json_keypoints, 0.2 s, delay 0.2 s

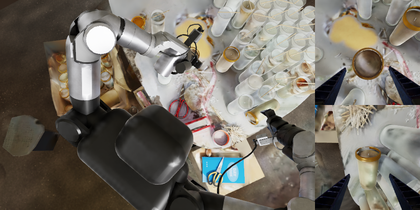R 477 -354 113, 29 31 -90, 31 87 40, 86. L 493 109 186, 63 -2 -78, -3 -100 0, 93. Camera 60 -39 1023, 17 14 -98, 62 -79 0
{"right": {"points": [441.9, -391.1, 221.3, 460.5, -399.7, 91.7, 493.0, -307.7, 133.8]}, "left": {"points": [417.7, 110.5, 279.9, 491.1, 51.9, 186.1, 494.6, 165.1, 186.5]}}

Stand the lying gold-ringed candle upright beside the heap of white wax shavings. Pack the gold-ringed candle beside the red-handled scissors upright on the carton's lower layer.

{"right": {"points": [457.0, -375.7, 170.2, 472.7, -382.0, 40.1, 506.1, -290.9, 83.0]}, "left": {"points": [439.2, 108.2, 244.4, 512.0, 48.6, 150.6, 516.5, 162.7, 151.0]}}
